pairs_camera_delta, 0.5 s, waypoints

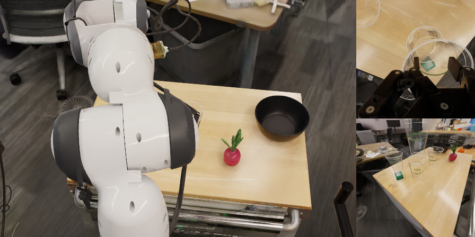R -136 -110 1183, 0 65 76, -93 27 -23, 51. Camera 1033, 0 -66 -75

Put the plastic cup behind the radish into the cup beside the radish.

position x=+0 y=+54 z=+63 rotation rx=+0.0 ry=+0.0 rz=-0.1 grip=+1
